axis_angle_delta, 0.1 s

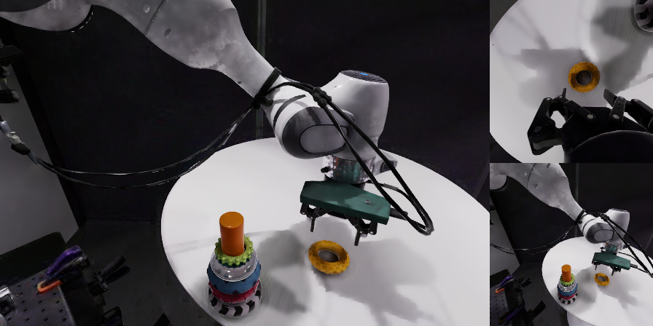R 624 -310 53, 3 0 -100, -33 94 -1, 88. Camera 190 -491 481, 60 64 -49, 72 -69 -2

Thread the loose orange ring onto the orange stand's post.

position: 0.8 0.5 0.0; rotation: -0.16 0.73 -0.67 2.1
